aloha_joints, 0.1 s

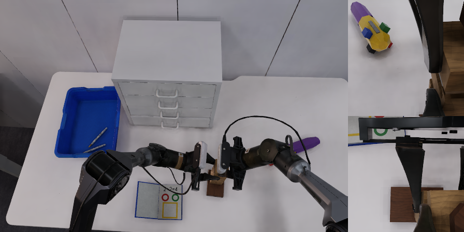R joints 20 87 -48 35 45 -88, 252 -118 169, 6 50 -87, 100 -10 2, 46. L joints -37 126 -62 77 -55 -32, 251 -101 123, -11 -91 -40, -99 12 0, 46. Camera 1 7 1014, 46 4 -89, 2 -100 -4
[-0.638, 2.200, -1.086, 1.343, -0.957, -0.552, 0.46, 0.346, 1.515, -0.839, 0.605, 0.787, -1.536, 0.46]

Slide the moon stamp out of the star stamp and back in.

[-0.639, 2.195, -1.083, 1.333, -0.946, -0.554, 0.00, 0.336, 1.539, -0.856, 0.616, 0.809, -1.542, 0.00]
